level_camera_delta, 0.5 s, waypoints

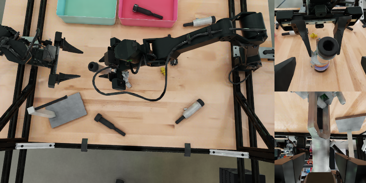R -124 741 232, -84 54 -5, 6 0 -100, 51. L -199 694 234, 92 38 -5, -6 0 -100, 79. Camera 884, 0 98 20, 100 0 0

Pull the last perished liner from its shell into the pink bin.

R536457503500499500501 L500501499500499500501
